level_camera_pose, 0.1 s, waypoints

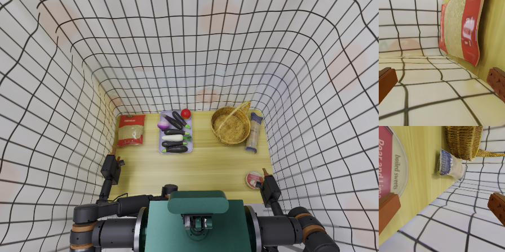R 390 1050 177, -3 45 89, -3 -89 45, 72. L -414 1023 287, -3 35 94, 0 94 -35, 72. Camera 1155, -1 91 41, 100 1 0
R598762294497545589497411545072 L396756322497535594500594465072

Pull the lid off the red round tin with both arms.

R596763293496546589498411546072
